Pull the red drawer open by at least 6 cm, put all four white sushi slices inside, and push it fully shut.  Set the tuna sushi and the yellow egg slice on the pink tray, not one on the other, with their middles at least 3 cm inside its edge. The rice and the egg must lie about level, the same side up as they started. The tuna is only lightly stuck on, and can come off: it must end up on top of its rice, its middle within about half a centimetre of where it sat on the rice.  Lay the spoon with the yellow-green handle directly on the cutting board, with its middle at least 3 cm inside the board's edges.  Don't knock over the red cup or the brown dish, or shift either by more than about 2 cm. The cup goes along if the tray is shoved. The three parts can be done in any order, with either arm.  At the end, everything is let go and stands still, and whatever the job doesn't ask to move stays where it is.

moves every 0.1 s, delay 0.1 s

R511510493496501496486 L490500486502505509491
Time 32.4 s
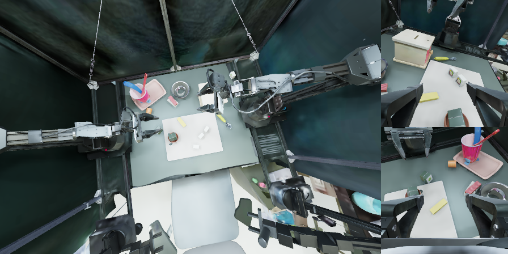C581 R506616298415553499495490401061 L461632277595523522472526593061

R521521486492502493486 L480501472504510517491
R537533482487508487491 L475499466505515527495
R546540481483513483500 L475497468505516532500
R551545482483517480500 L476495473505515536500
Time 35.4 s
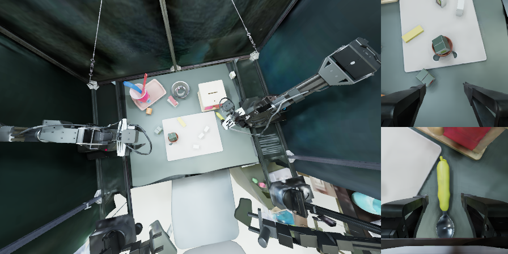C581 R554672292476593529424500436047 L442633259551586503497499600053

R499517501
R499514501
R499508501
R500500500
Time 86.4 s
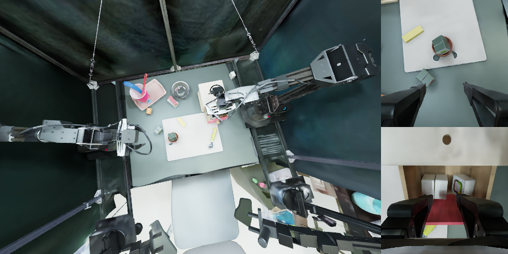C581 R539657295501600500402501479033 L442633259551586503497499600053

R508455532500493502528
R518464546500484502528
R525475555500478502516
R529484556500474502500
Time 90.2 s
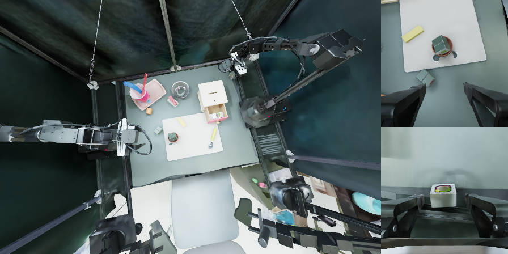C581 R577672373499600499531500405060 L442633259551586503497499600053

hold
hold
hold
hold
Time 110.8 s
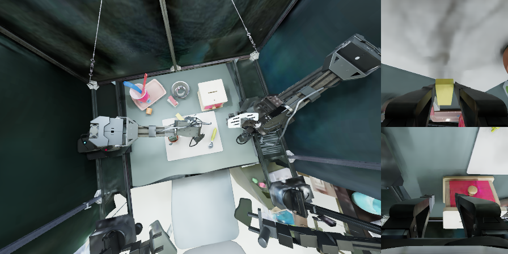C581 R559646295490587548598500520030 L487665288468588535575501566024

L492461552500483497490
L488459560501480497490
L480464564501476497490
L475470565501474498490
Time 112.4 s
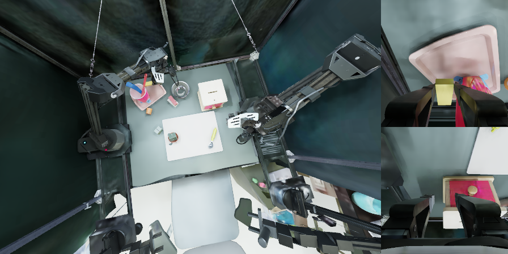C581 R559646295490587548598500520030 L436663352454588488474500596024

L492520494502495498490
L496517495502498499490
L499512495
L500507495
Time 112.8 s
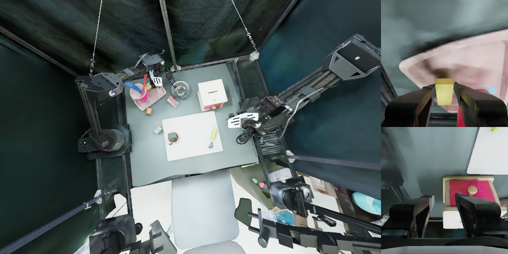C581 R559646295490587548598500520030 L432672351455588485468499595024

L501505496
L502502497
L502500498
L503499497
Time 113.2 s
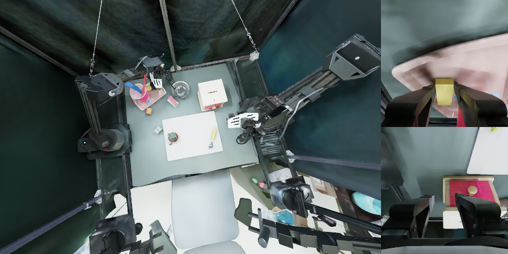C581 R559646295490587548598500520030 L431675350456588486468499595024

L503499497
L503499498
L503499497
L502499498
L502499498
L503499498
L502499498
L502499498
L502499499
hold
L502499499
L502500499
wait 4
L502499499500500499514
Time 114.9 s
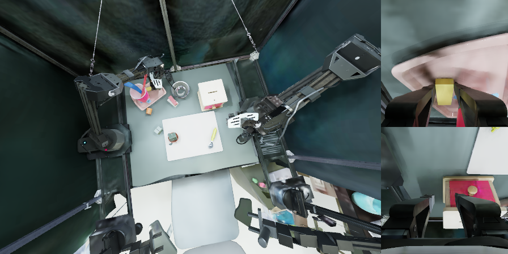C581 R559646295490587548598500520030 L431675350455588486468498595024

L501499500500500499514
L501499500500500500510
hold
hold
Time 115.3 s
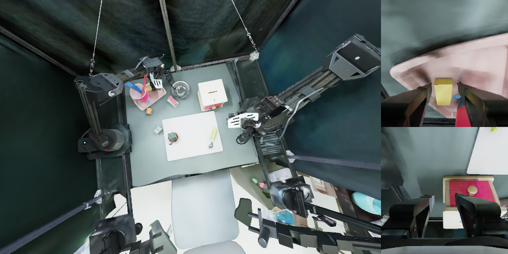C581 R559646295490587548598500520030 L431675349456589486468499595036

hold
L508482504
L517465507500501500500
L528454503500511499519
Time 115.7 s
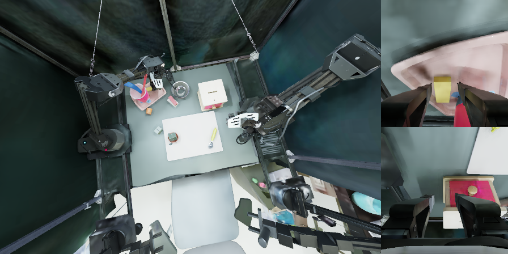C581 R559646295490587548598500520030 L432672349455588486468499595036

L532454499500521499519
L541455492501531499510
L547456486502537498500
L547469482502537498500
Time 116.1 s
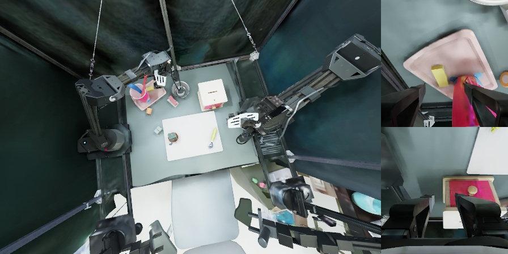C581 R559646295490587548598500520030 L444658347453588496494501600054

L545482481503535498500
L529502487502526499500
L516515493501518500500
L505512499501509500500
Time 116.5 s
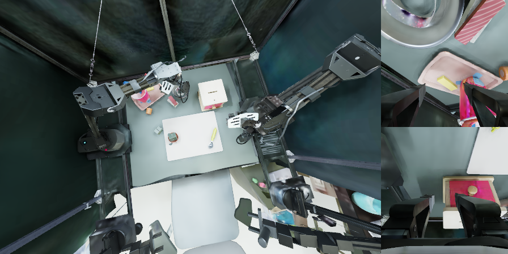C581 R559646295490587548598500520030 L458654339457589516533499594054

L499505503501503500500
L498500503
L498499503
L498499502
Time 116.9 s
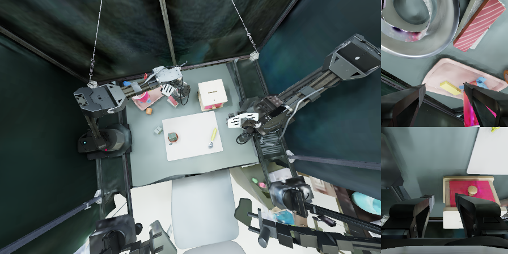C581 R559646295490587548598500520030 L459657339458589518537499593054

L498499502
L498499502
L499499501
L499498502
hold
L499499501
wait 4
L501501479500507500500
L503501458500515500500
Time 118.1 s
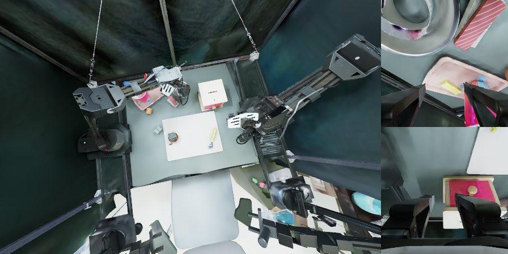C581 R559646295490587548598500520030 L458657339458589519538499592054

L512503444500525500500
L520508438500531500500
L530512457500528500500
L537515478500524501500
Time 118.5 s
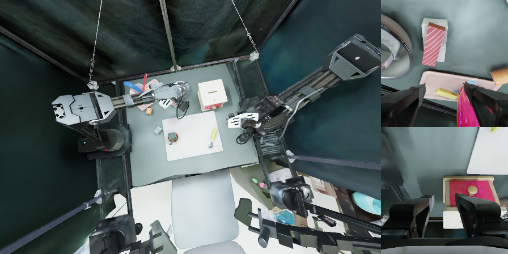C581 R559646295490587548598500520030 L462658322465589530562498578054

L532518495500516501500
L526521502500511501500
L516524504500506501500
L507527502500503501500
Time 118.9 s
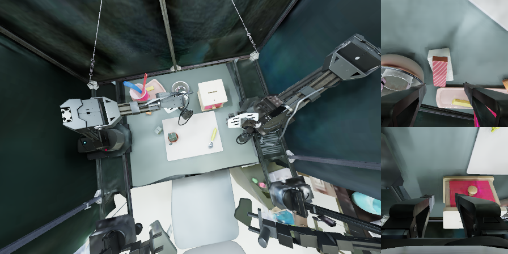C581 R559646295490587548598500520030 L471662320471589536576498565054

L503528501
L500529500
L498526499
L497523499
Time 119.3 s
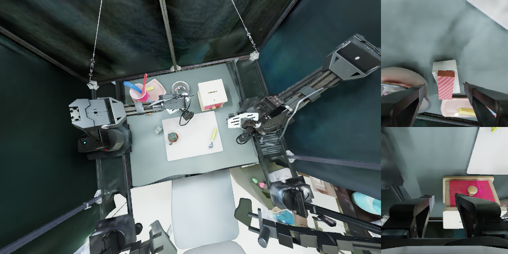C581 R559646295490587548598500520030 L473669321473589537577497563054

L497520499
L496519499
L497515499
L496512499
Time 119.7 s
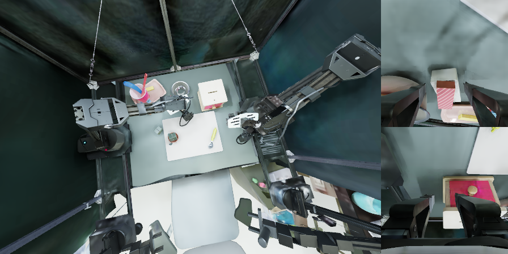C581 R559646295490587548598500520030 L473672321473589537578497563054

L496510500
L497510499
L497509499
L497509499
L497507499
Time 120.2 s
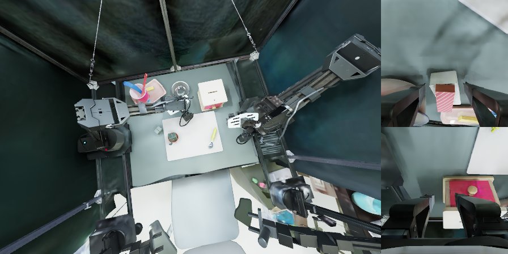C581 R559646295490587548598500520030 L472674320473589537578498563054

L498504500
hold
hold
hold
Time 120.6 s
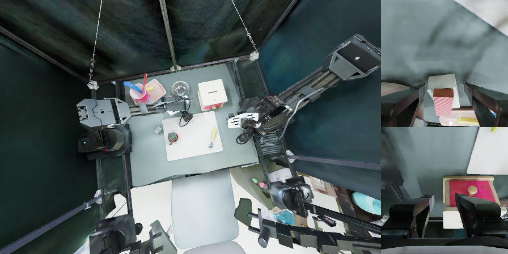C581 R559646295490587548598500520030 L472675320472589536577499563054

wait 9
L501500500500501500466
L500500500500500500466
L501499500500500500478
L500500500500500500484
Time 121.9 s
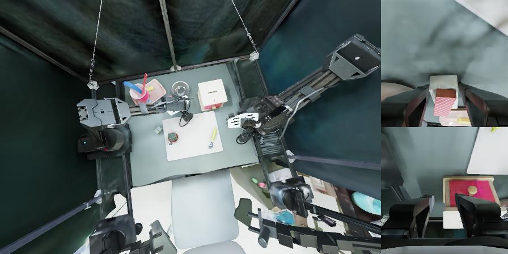C581 R559646295490587548598500520030 L472675320472589536577499563037

L500500500500500500484
L501500500500501500484
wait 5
L500492500
L498483501
L496475501
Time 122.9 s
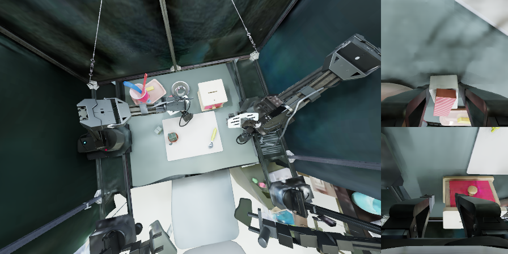C581 R559646295490587548598500520030 L471675320471588536578500563037

L494469500
L492470501500496498490
L490472502500493498490
L487469508500485499490
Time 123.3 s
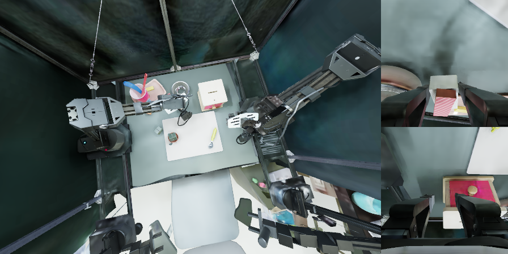C581 R559646295490587548598500520030 L469667320470588536577500564037

L485464513501477498490
L487462522501469497490
L488463529501463497490
L487474535501460498490
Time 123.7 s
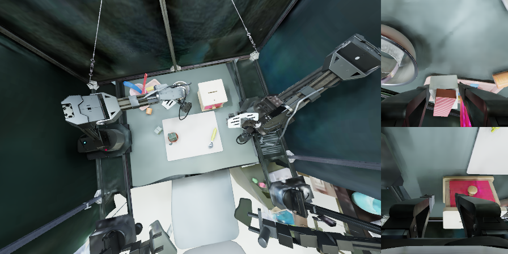C581 R559646295490587548598500520030 L464657325461589526555500583037

L487485535500460500490
L485497534500461499490
L483503532500461499490
L479510528501461499490
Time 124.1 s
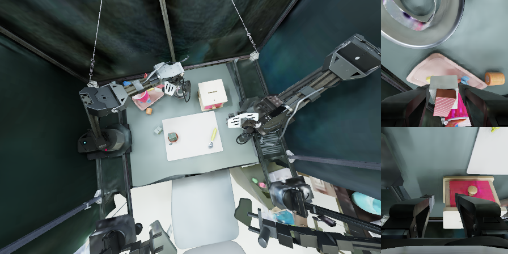C581 R559646295490587548598500520030 L458653337453588505510499600037

L476514524501461499490
L474520516500462499490
L474523510500462498490
L479524503500469498490
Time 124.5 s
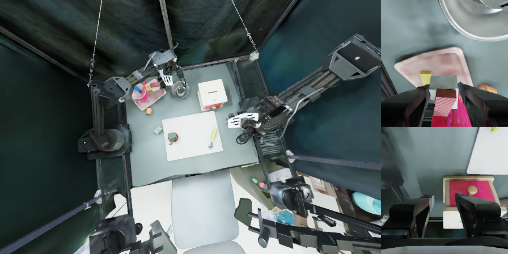C581 R559646295490587548598500520030 L449660345456588483462498592037

L484526497500476499490
L493525494500486500490
L499522495500493499490
L501517497
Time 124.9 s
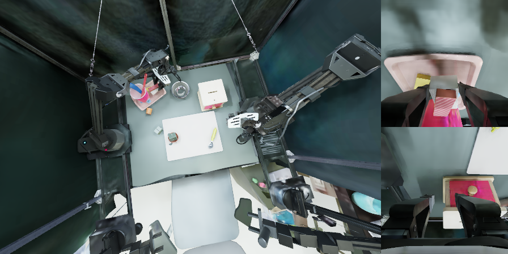C581 R559646295490587548598500520030 L443669346463589473439498579037

L501513498
L501510499
L501508499
L501504499
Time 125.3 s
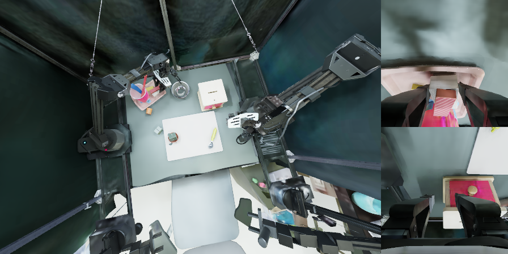C581 R559646295490587548598500520030 L443673345463589473438499578037

L502501499
hold
hold
hold
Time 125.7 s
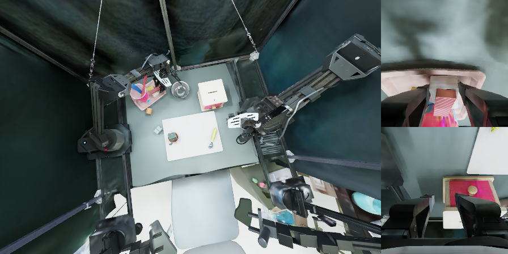C581 R559646295490587548598500520030 L443674345463589472438499578037

hold
L501499499500499500514
L500499499500500500512
L500500500500500500508
hold
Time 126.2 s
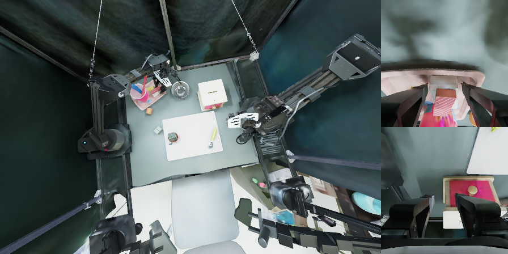C581 R559646295490587548598500520030 L443674345464589472437499578047

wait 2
L502482502
L503465503
L504455503502500498500
L505451504504500496500
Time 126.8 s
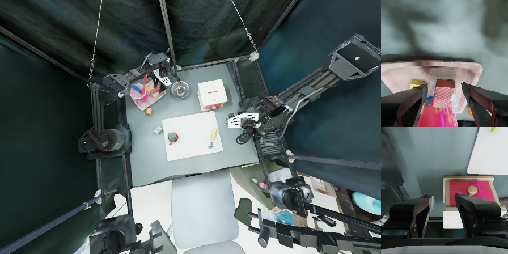C581 R559646295490587548598500520030 L443670344462588470437499578047

L507450504507501492507
L509451504508501490507
L509455504508501491505
L508463503506501493500
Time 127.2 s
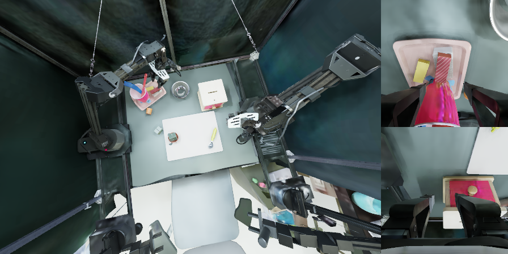C581 R559646295490587548598500520030 L445655345469592476436499577053

L506476502504501496500
L505484502503501497500
L504490502
L504491502502501498500
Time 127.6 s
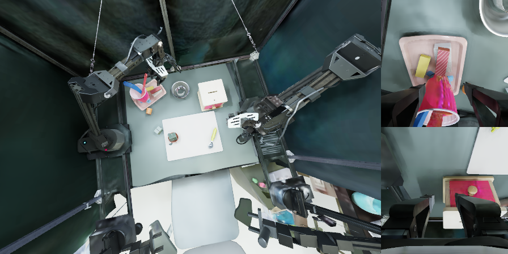C581 R559646295490587548598500520030 L445649345472593478436499577054

L504491502502501498500
L504492502502501498500
L504494500
L503496500
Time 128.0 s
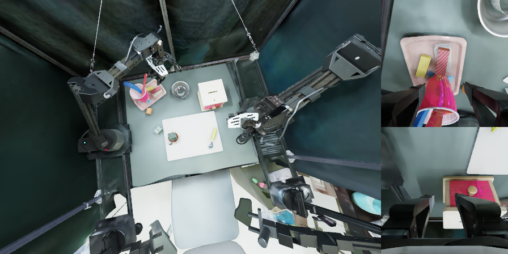C581 R559646295490587548598500520030 L446648346472594479437499577054

L502498500
hold
hold
hold
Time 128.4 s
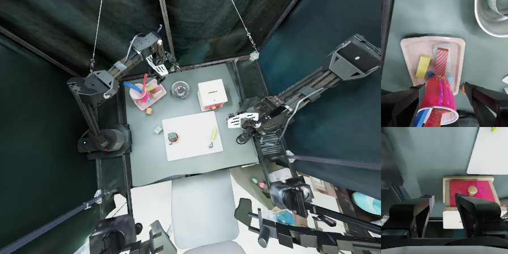C581 R559646295490587548598500520030 L447647346473594480437499578054

hold
hold
hold
hold
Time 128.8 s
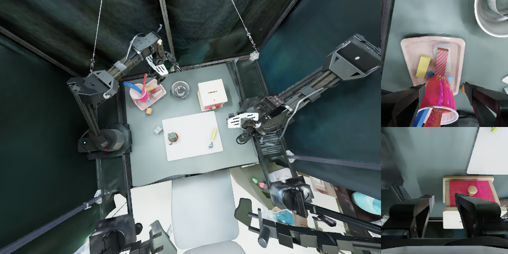C581 R559646295490587548598500520030 L447647346473594480437499578054

hold
hold
hold
hold
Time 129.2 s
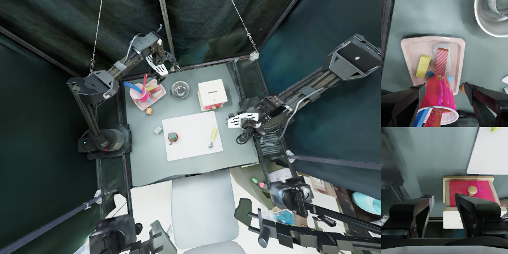C581 R559646295490587548598500520030 L447647346473594480437499578054

hold
hold
hold
hold
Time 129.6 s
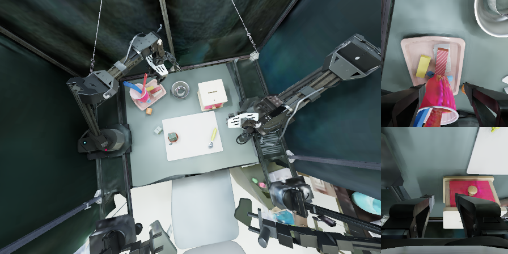C581 R559646295490587548598500520030 L447647346473594480437499578054

done
